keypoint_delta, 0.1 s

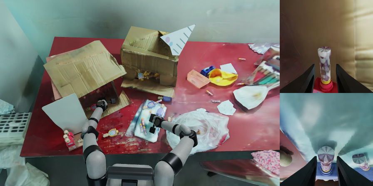R 155 1294 600, 20 87 45, -92 1 39, 30. L -302 1294 732, -7 93 36, 22 37 -90, 31. Camera 1332, 1 83 55, 100 -1 0

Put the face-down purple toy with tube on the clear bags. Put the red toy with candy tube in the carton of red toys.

R498490500509500495491500503 L501488493503505485496494513
